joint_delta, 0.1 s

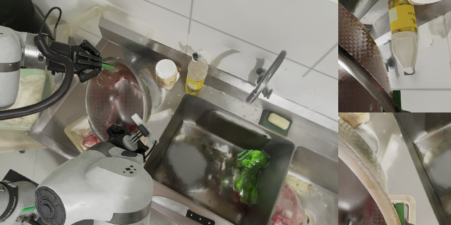R joints 48 2 14 -132 -55 139 131, 341 76 521, 60 0 -80, -35 -90 -26, 4. L joints 20 -14 -18 -151 -91 127 -44, 492 247 560, 44 -75 -49, 88 47 8, 4. Camera 219 -83 1176, 33 16 -93, 43 -90 0

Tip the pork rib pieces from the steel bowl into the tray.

R450489460459722644304496 L486611445616700588257501
